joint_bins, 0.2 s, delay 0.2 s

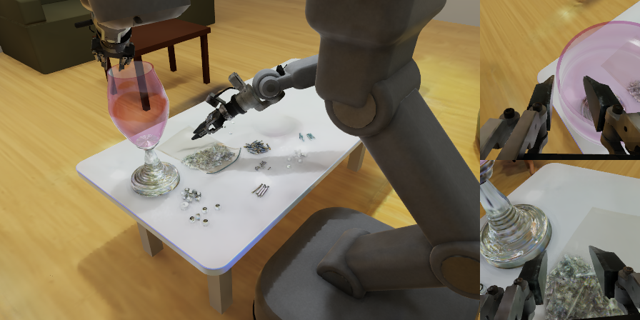R joints -46 70 -25 85 34 -22 10, 477 102 110, 59 55 -60, 64 -77 -8, 45. L joints -61 -3 105 -116 -67 28 3, 512 324 400, 68 -26 -69, -54 -81 -24, 30. Camera -296 766 734, 53 -61 -59, -76 -65 -1

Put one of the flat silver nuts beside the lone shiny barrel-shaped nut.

131 129 139 131 145 95 145 100 130 131 129 135 133 114 131 86
